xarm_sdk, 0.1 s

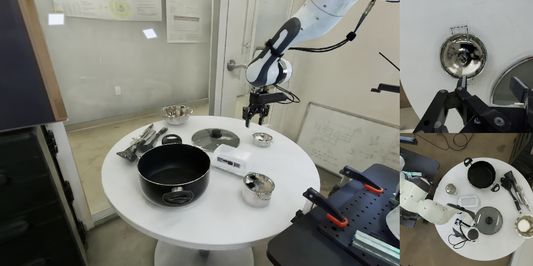R 633 -174 97, -1 -1 -100, 17 98 -1, 70. Camera 33 553 502, 74 -51 -45, -55 -83 3
arm.set_servo_cartesian([633.0, -174.2, 97.5, -179.5, -0.6, 170.0])
arm.set_gripper_position(683)

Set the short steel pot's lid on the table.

arm.set_servo_cartesian([619.3, -188.3, 102.6, -179.8, -0.2, 171.5])
arm.set_gripper_position(678)
